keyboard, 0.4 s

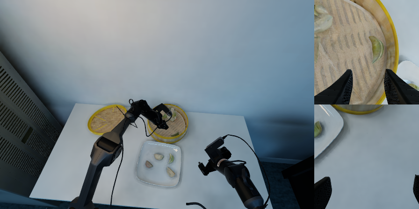R 270 752 289, -7 83 56, 82 -27 50, 98. L 70 816 504, 62 78 0, 42 -33 -84, 36. Camera 934, 3 78 63, 100 -3 0

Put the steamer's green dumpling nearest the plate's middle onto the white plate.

L> d5 f9 s1 k1 e1 l1 x1
